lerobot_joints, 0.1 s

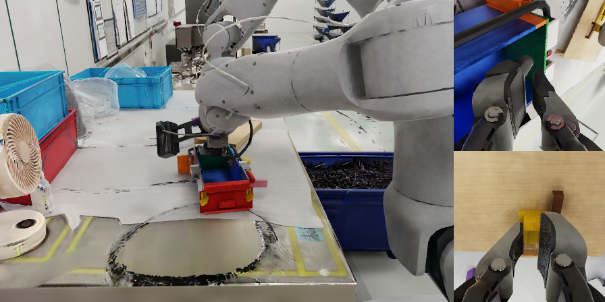R joints 54 -81 -91 -92 -82 -16 -41, 439 -291 43, -1 1 -100, 38 92 1, 12. L joints -9 -56 15 -89 -73 20 -26, 467 -29 80, 13 -74 -67, 12 -66 75, 0. Camera 447 791 400, -2 -93 -38, -100 2 0
{"right_j1.pos": 54.4, "right_j2.pos": -81.1, "right_j3.pos": -90.9, "right_j4.pos": -91.9, "right_j5.pos": -82.2, "right_j6.pos": -16.5, "right_j7.pos": -40.7, "right_grip.pos": 10, "left_j1.pos": -9.1, "left_j2.pos": -56.3, "left_j3.pos": 15.0, "left_j4.pos": -88.7, "left_j5.pos": -72.5, "left_j6.pos": 20.4, "left_j7.pos": -26.5, "left_grip.pos": 0}

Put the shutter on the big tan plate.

{"right_j1.pos": 53.7, "right_j2.pos": -80.9, "right_j3.pos": -91.3, "right_j4.pos": -90.9, "right_j5.pos": -82.5, "right_j6.pos": -16.4, "right_j7.pos": -41.2, "right_grip.pos": 0, "left_j1.pos": -9.1, "left_j2.pos": -56.3, "left_j3.pos": 15.0, "left_j4.pos": -88.7, "left_j5.pos": -72.5, "left_j6.pos": 20.4, "left_j7.pos": -26.5, "left_grip.pos": 0}
